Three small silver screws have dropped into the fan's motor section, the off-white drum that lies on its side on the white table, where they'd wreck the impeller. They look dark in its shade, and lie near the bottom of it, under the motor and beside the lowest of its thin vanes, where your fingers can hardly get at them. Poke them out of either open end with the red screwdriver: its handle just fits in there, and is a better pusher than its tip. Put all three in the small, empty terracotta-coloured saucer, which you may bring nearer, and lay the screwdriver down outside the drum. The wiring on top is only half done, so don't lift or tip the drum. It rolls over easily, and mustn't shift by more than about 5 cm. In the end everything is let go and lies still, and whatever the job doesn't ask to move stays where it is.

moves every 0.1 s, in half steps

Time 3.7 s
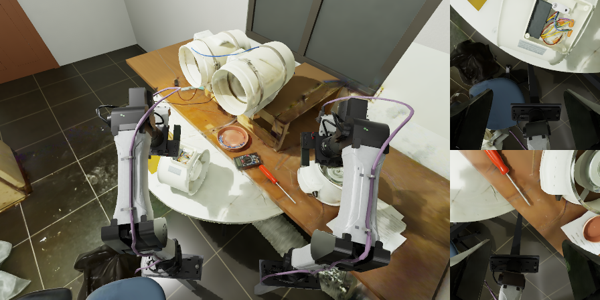C552 R579640342501588547600501495087 L454643351504589546600499493087

R501530496511490502460
R502558491519480504460
R500556490523478503463
R498538502537472502486
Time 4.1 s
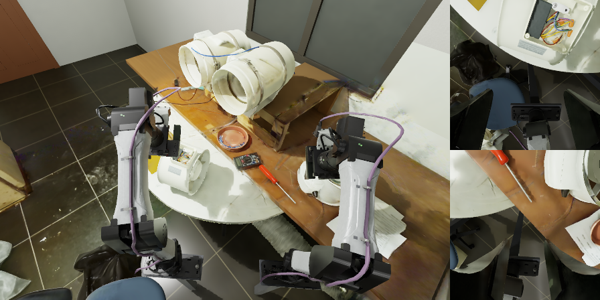C552 R580652338497588547600504500039 L454643351504589546600499493087

R497538515547466502491
R499536513541470501500
R497540517543466501500
R495540526547462502500
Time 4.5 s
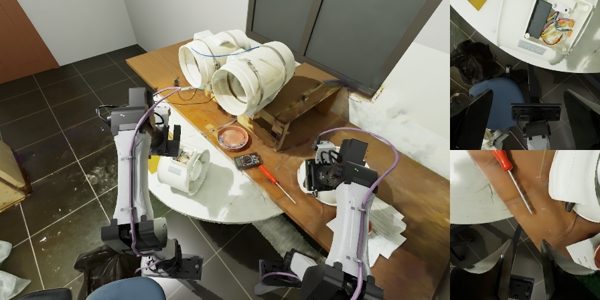C552 R581663337489580559599505511034 L454643351504589546600499493087

R494534522541466501500
R493534526543464501500
R493536532549460500500
R493530524543466499500
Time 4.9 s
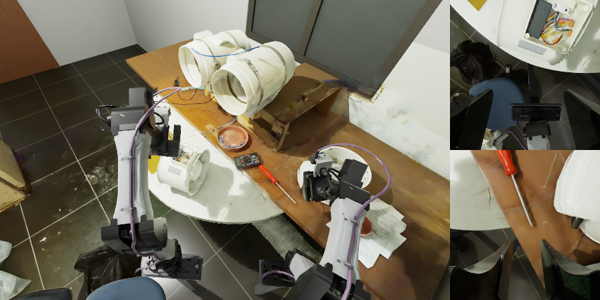C552 R581675337479571567597506523034 L454643351504589546600499493087

R492532528545464499500
R493530536551460497500
R494524530545466499500
R495526532545466499500
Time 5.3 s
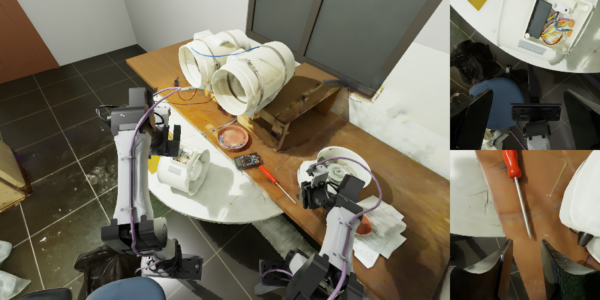C552 R582685339469561574593503536034 L454643351504589546600499493087

R494524538545466499500
R495532534543468499500
R493514526535474499500
R495500526534478497500
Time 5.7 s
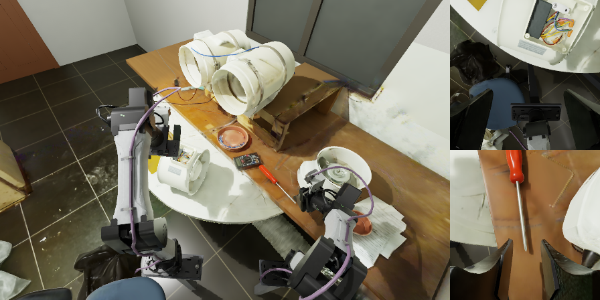C552 R582693342461551577589499546034 L454643351504589546600499493087

R497496523532480497500
R494508518527480500500
R493510514523482501500
R492504512521484502500
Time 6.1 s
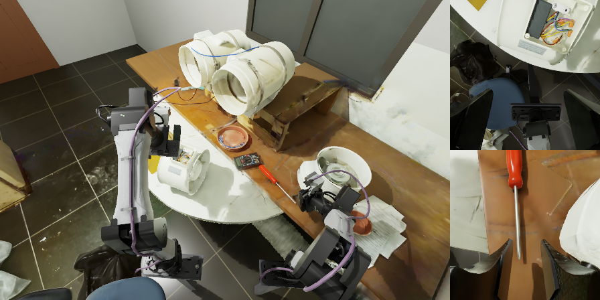C552 R582696345457544578586494551034 L454643351504589546600499493087

R494500509521486502500
R494502509519486502500
R493504508517486503500
R491502506515488503500
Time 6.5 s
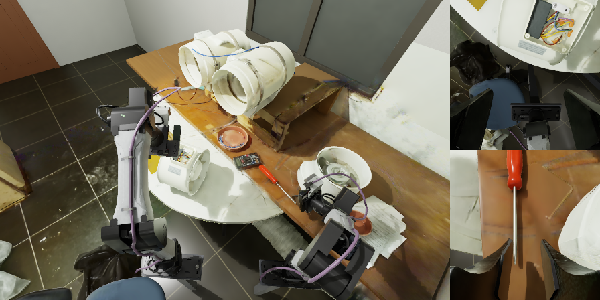C552 R582698346454541579584491554034 L454643351504589546600499493087

R491496504513490503500
R490492502511492504500
R492492500509494504500
R491492498507494505500
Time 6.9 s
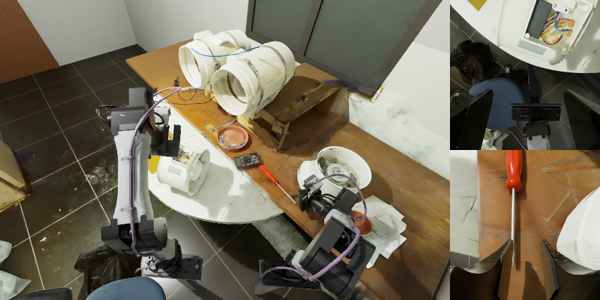C552 R582699347453539579583488555034 L454643351504589546600499493087

R489494498506494507500
R489494498506494507500
R491496498503496505500
R493496497
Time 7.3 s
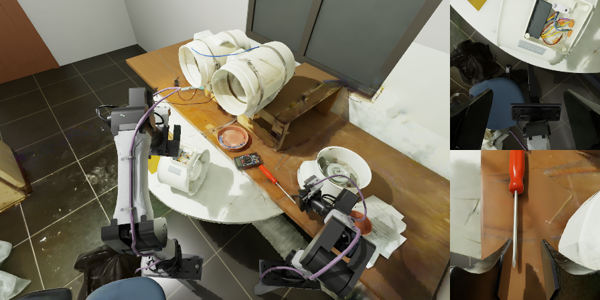C552 R581698347451536579582489556034 L454643351504589546600499493087

R496498499
hold
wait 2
R499512496495500503500
R498524492491502508500
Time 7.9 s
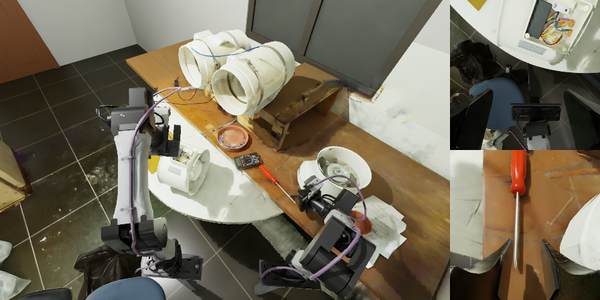C552 R581698347450536579582489557034 L454643351504589546600499493087

R497534488488502511500
R497538486486502513500
R496534489486502513500
R492532490486500513500
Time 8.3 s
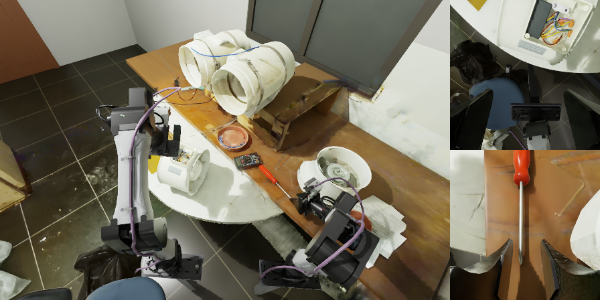C552 R581704345449538577583498556034 L454643351504589546600499493087

R490530490488500513500
R490532490486500513500
R492522491490500508488
R495512495493500506488
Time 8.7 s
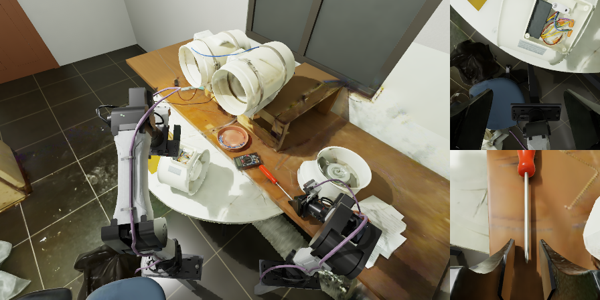C552 R580707344447539575583504556026 L454643351504589546600499493087

R497506497497500503492
R497504497
R497506497
R497504497
R497504497497500503478
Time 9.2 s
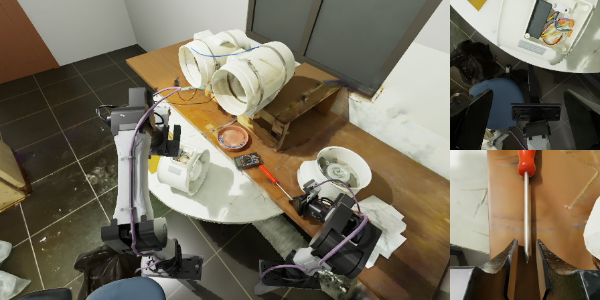C552 R579708344447539575583504556016 L454643351504589546600499493087

R497504497497500503478
R500504498498500502490
hold
hold
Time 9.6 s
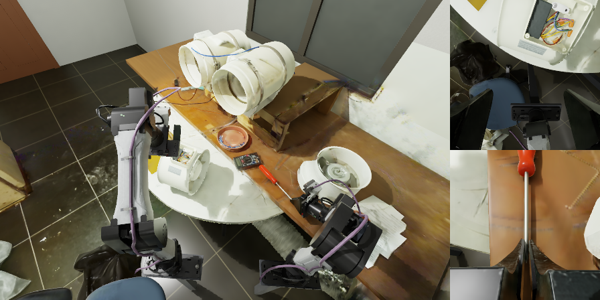C552 R579708344447538575583505556005 L454643351504589546600499493087

hold
R501492496
R502484491
R503474487
R505464487
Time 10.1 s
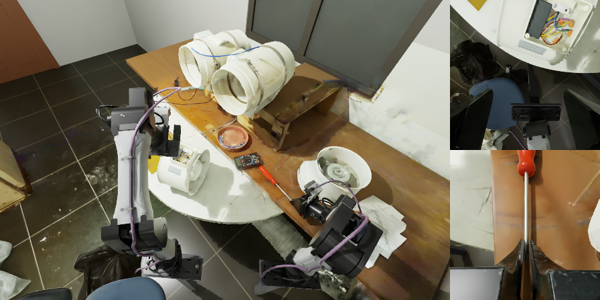C552 R579707342446539575583508556005 L454643351504589546600499493087

R508456490
R511450496505500493496
R514446497507500492496
R514446497507498492496
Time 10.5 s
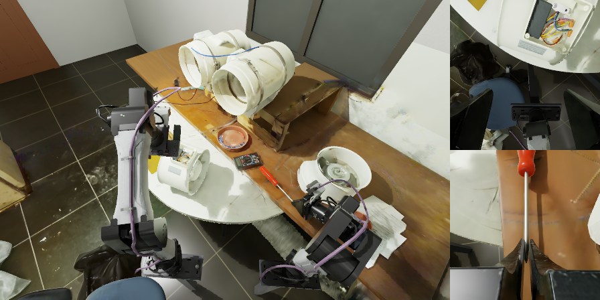C552 R579703339446540574583510555005 L454643351504589546600499493087

R513456501507498492496
R509466504509498492496
R505474505509498492495
R508474509509500492496
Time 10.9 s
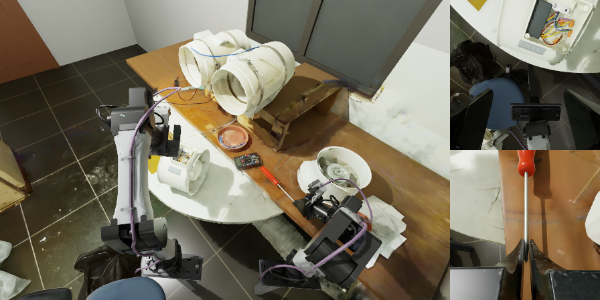C552 R579702338446540574583511555005 L454643351504589546600499493087

R508474509509500492496
R510474510509500492496
R508478509507500494495
R508486509505500497495
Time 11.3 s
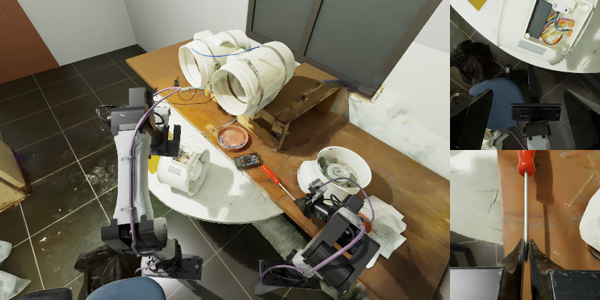C552 R580699339447540575583507556006 L454643351504589546600499493087

R505492505
R503494503
R500494502
R500496502
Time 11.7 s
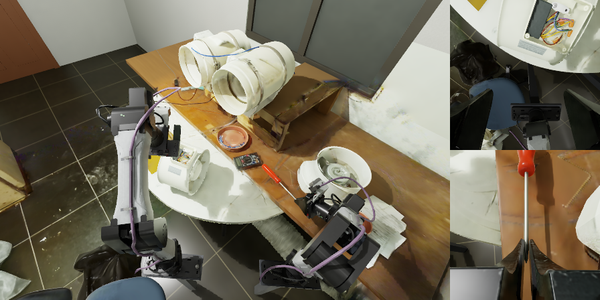C552 R581699340447540575583506555006 L454643351504589546600499493087

hold
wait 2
R471504488500490502495
R444508475501480504495
R418514462499472506495
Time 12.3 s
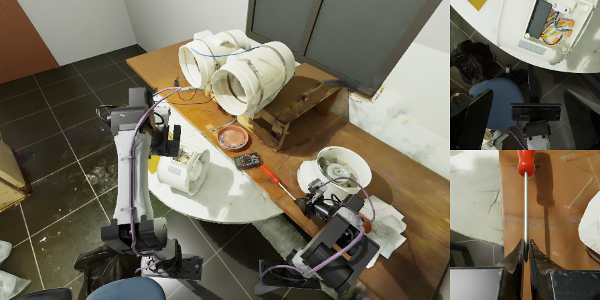C552 R579698339445540573581504558006 L454643351504589546600499493087

R420516462497472507495
R412520461495472507495
R409520464497470505495
R411524484500472498495
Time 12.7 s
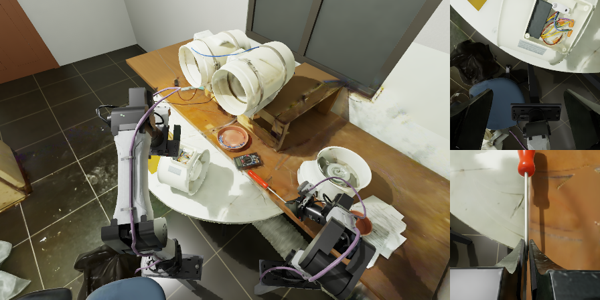C552 R568699336435539565571503570006 L454643351504589546600499493087

R424528506502476491495
R428526528504480491495
R431522541506484491495
R452518535505494493495
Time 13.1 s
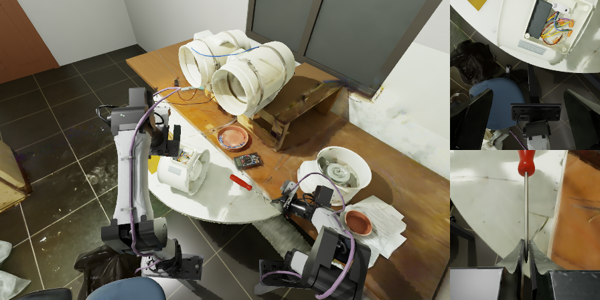C552 R554701338425539554558499581005 L454643351504589546600499493087

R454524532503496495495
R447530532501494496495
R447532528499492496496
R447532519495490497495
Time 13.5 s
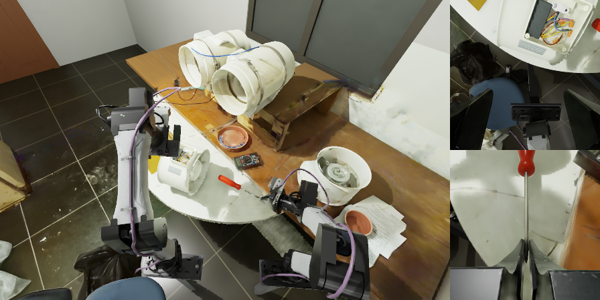C552 R544702342421538548550497586003 L454643351504589546600499493087

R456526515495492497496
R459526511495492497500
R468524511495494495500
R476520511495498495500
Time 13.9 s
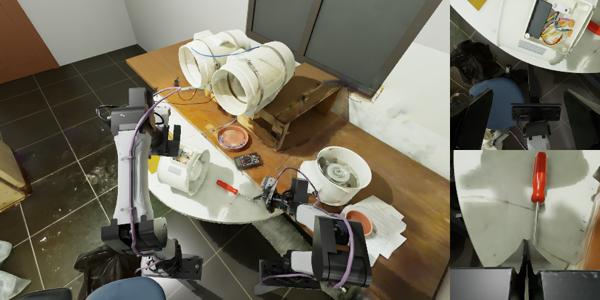C552 R537704342416537540543499590000 L454643351504589546600499493087

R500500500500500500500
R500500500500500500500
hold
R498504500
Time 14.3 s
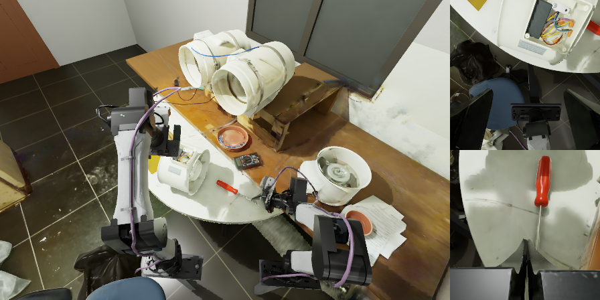C552 R536703342415535538541501591000 L454643351504589546600499493087

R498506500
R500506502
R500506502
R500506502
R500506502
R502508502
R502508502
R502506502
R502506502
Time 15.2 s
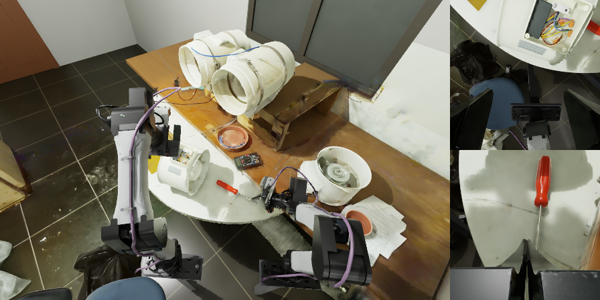C552 R536703342415536538541501591000 L454643351504589546600499493087

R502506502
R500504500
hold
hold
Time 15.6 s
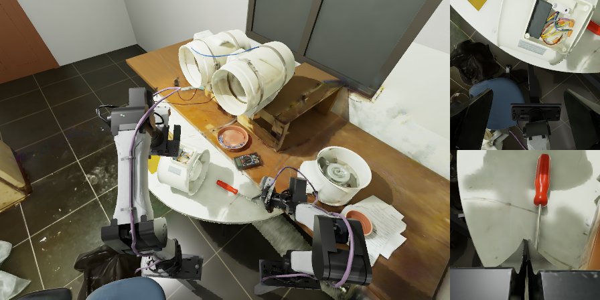C552 R536704342415537539542500591000 L454643351504589546600499493087

hold
hold
R509510504509504496526
R516518509517510492526
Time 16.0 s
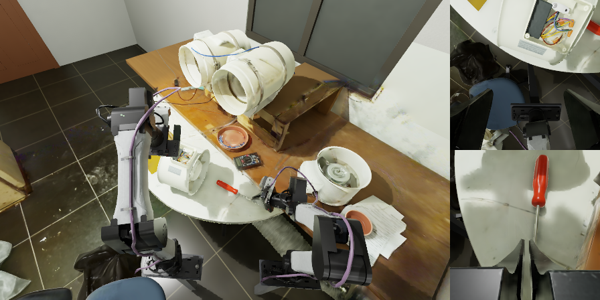C552 R536704343416537540542497591015 L454643351504589546600499493087

R516520507515510493520
R519518510517510492500
R520512516517510494500
R519516514515510495500
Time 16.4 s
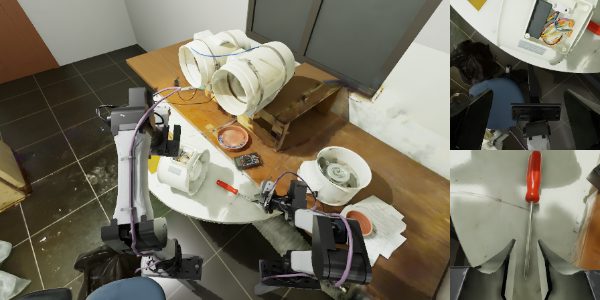C552 R538706344418536546544488589025 L454643351504589546600499493087

R518516508511510496500
R519514510511510496500
R521514510513512495500
R522518510511512496500
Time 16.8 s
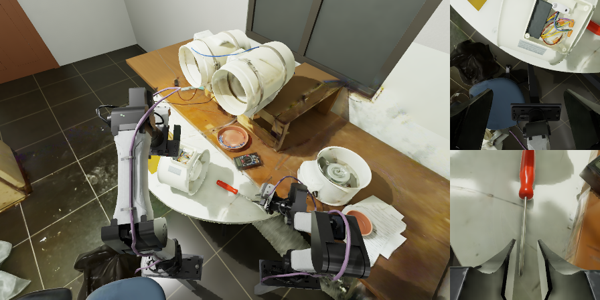C552 R539708345421535550546481586025 L454643351504589546600499493087

R520514508509512496500
R516506509507508496500
R512504508503506497500
R511506502500506500500
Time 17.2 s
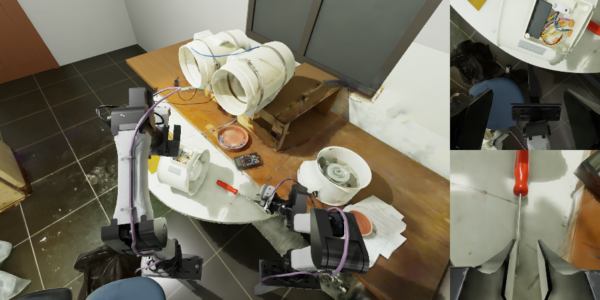C552 R540708346422534553548476585025 L454643351504589546600499493087

R510508500
R508508498
R505508497
R503506497
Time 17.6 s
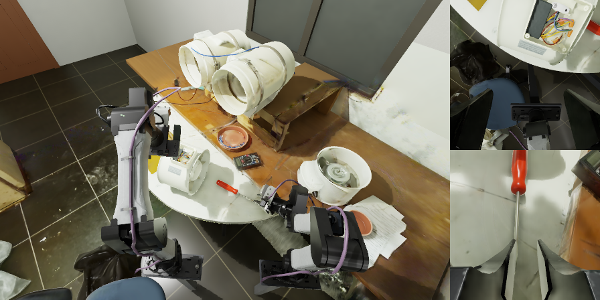C552 R541709346423534555549476584025 L454643351504589546600499493087

R502504498
hold
hold
hold
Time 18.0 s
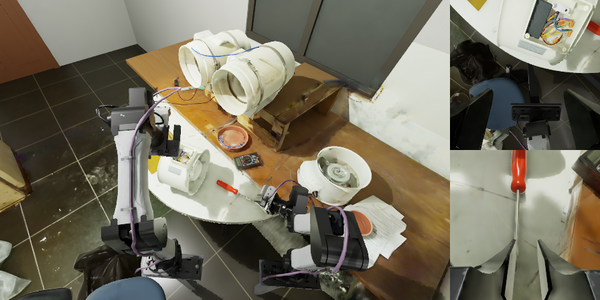C552 R541709346424534555550477584025 L454643351504589546600499493087

hold
R503508495496502501500
R506518491492502500500
R510524488490504500500
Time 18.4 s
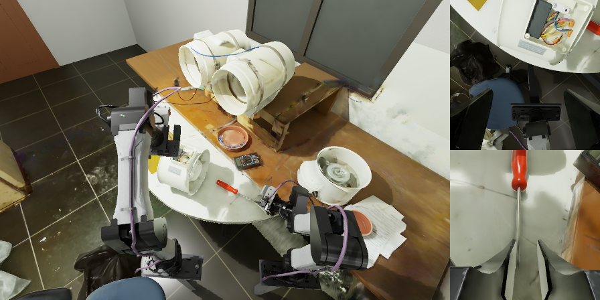C552 R542710346424534555551478584025 L454643351504589546600499493087

R509524486490504500500
R505524485488502501500
R501524487490500500500
R499524488488500503500
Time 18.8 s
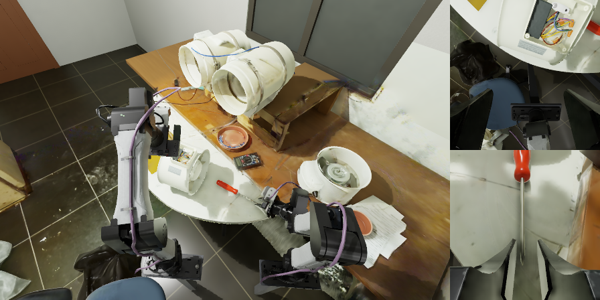C552 R543714344425537554552484584025 L454643351504589546600499493087

R499524486488500503500
R500514492494500501488
R498510492496500499488
R500510492496500499492
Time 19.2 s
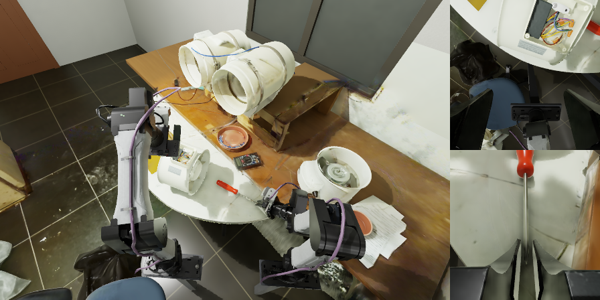C552 R543715343424538554553486584014 L454643351504589546600499493087

R501508494
R501508494
R501508494
R501508494496500499486
R501508494496500499486
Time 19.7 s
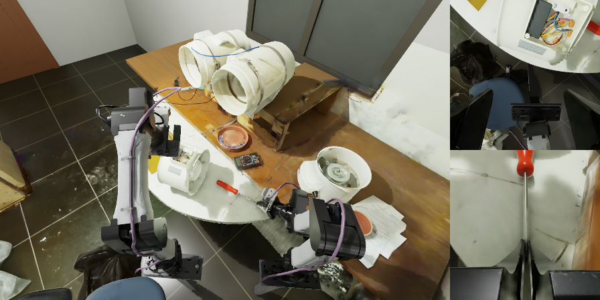C552 R543715343425538554553486584006 L454643351504589546600499493087

R499506494496500501495
R499506494496500501495
R499506494496500501495
R499496494
R499484496
R500472498
R500462502498498500495
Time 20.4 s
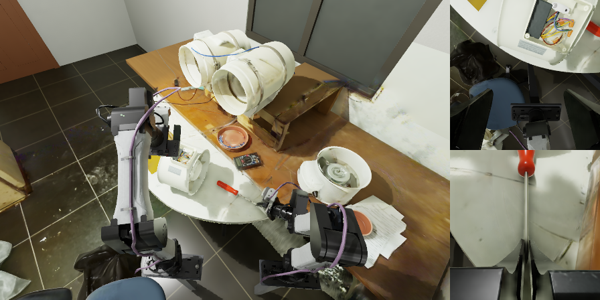C552 R543715341425540553553490584006 L454643351504589546600499493087

R497458505498494502495
R496452509499490504495
R491450508497486507495
R486448503496484511495
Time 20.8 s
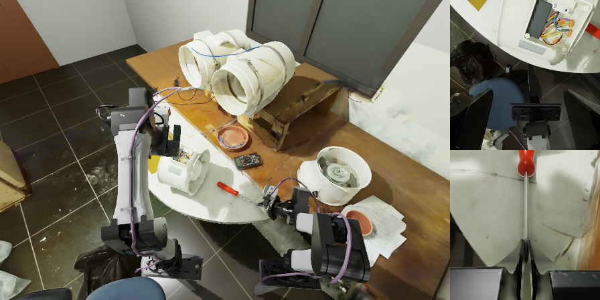C552 R543713340424544548552496585006 L454643351504589546600499493087

R481448496495480515495
R478446492494478518495
R479448498501482516495
R482450504507484513495
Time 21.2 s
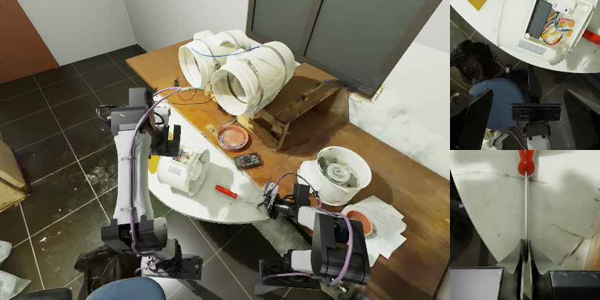C552 R542711337421546541549506587006 L454643351504589546600499493087

R484456510513488512495
R487454517517490511495
R489452523519492510495
R489452525521492510495
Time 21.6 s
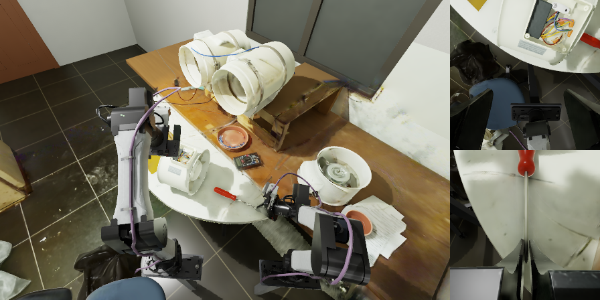C552 R541711336420545538547509588005 L454643351504589546600499493087

R490456522520492508495
R492466518516494507495
R494480509509496506495
R497490505505498503496
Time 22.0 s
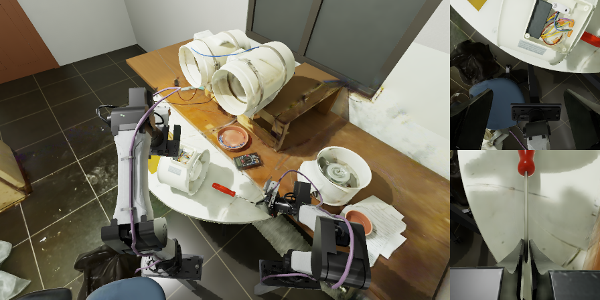C552 R540707338417540539544505590005 L454643351504589546600499493087

R499494506
R501498506
R503498505
R503500503
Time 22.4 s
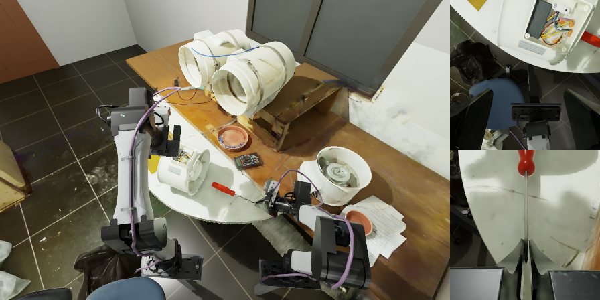C552 R540706338417539539544504590005 L454643351504589546600499493087

hold
hold
R488500521506504499495
R477500536512508497495
R478504533510508498495
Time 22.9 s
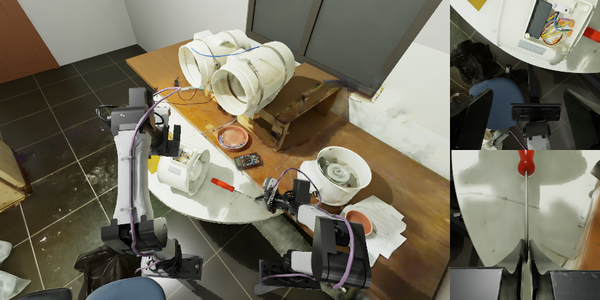C552 R538703343417536542543497590006 L454643351504589546600499493087

R473520510498506498495
R476532495490504500495
R472538483485500499495
R482538481484502499495
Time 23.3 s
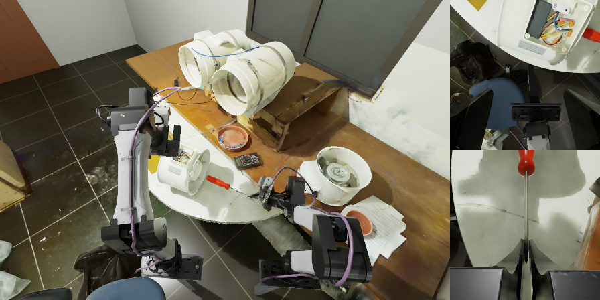C552 R534703344415534541541495591006 L454643351504589546600499493087

R486536483484502499495
R486538483483502497495
R483540479483500497495
R481540479483500497495
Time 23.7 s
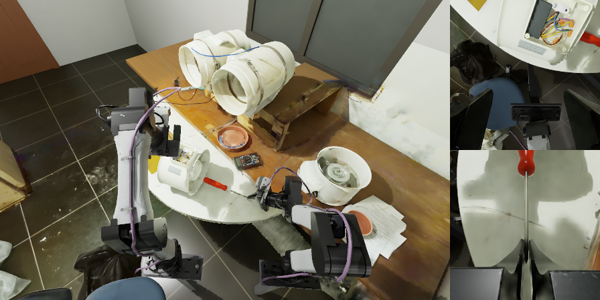C552 R531704344414534538539497592006 L454643351504589546600499493087

R484538481483502497495
R486538483485502497495
R492534483485504497495
R499534484487506497495
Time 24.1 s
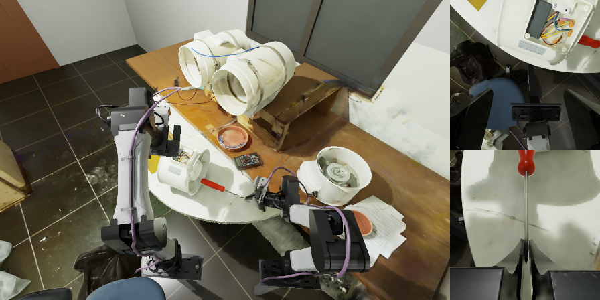C552 R529704343413533536537498593006 L454643351504589546600499493087

R501534484487506497495
R501534484487506495495
R500536482485506495495
R501530485487504497495
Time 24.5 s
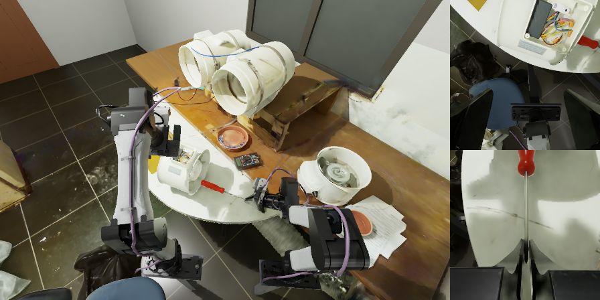C552 R529707342414536535538501592006 L454643351504589546600499493087

R502518491491504498495
R502508498
hold
hold
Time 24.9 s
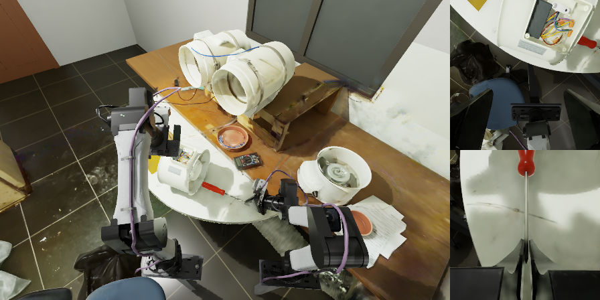C552 R529709341415538536540504592006 L454643351504589546600499493087

hold
hold
R490488519504506499495
R477480538506512499495
R465472548510512500495
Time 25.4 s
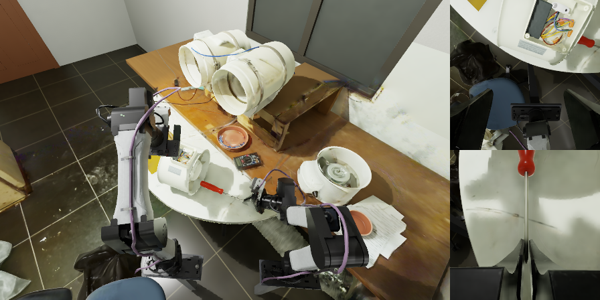C552 R526708342415538537541503591006 L454643351504589546600499493087

R462466553512510499495
R462470551513510501495
R459470550513508501495
R457470548513508501495
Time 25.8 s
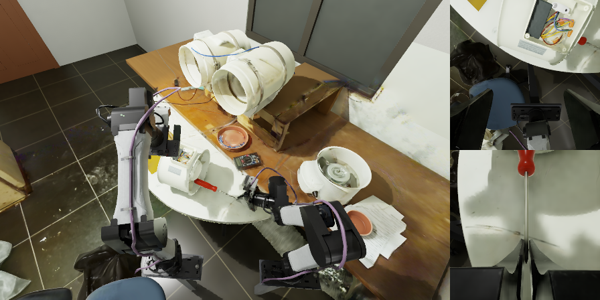C552 R519707344416538538542502591006 L454643351504589546600499493087

R457470546511508502495
R455470548513508503495
R456468550513508503495
R456468552513506505495
